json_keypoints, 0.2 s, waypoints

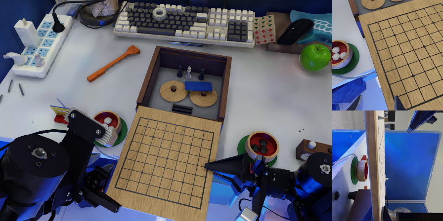R 306 -84 99, 9 100 0, -2 0 100, 6. L 261 106 165, 68 -31 -67, -44 -90 -2, 29. Camera 75 -28 605, 57 8 -82, 13 -99 0
{"right": {"points": [295.1, -203.3, 98.9, 306.5, -83.9, 86.2, 306.1, -83.9, 112.1]}, "left": {"points": [180.0, 143.7, 245.5, 250.6, 84.4, 164.9, 272.0, 128.3, 166.1]}}

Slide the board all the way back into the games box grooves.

{"right": {"points": [294.4, -203.6, 97.2, 305.3, -84.1, 87.2, 305.1, -84.1, 107.2]}, "left": {"points": [166.1, 113.2, 246.0, 243.2, 57.2, 168.9, 260.9, 103.7, 168.9]}}
